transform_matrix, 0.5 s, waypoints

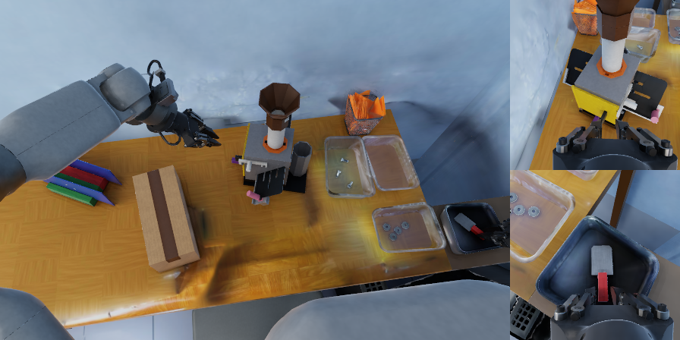R 290 -637 43, 27 17 -95, 54 -84 0, 25. L 564 72 241, 9 -56 -82, -99 -16 0, 22. Camera 103 34 990, 44 -6 -90, -13 -99 0
right matrix: 0.798 0.537 0.274 0.290 0.508 -0.844 0.173 -0.637 0.324 0.001 -0.946 0.043; gripper: 0.025
left matrix: 0.132 -0.987 0.093 0.564 -0.809 -0.162 -0.565 0.072 0.572 -0.001 -0.820 0.241; gripper: 0.022

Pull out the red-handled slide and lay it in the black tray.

right matrix: 0.799 0.535 0.274 0.290 0.505 -0.845 0.178 -0.637 0.327 -0.003 -0.945 0.093; gripper: 0.026
left matrix: 0.144 -0.985 0.095 0.565 -0.809 -0.172 -0.562 0.073 0.570 0.004 -0.822 0.241
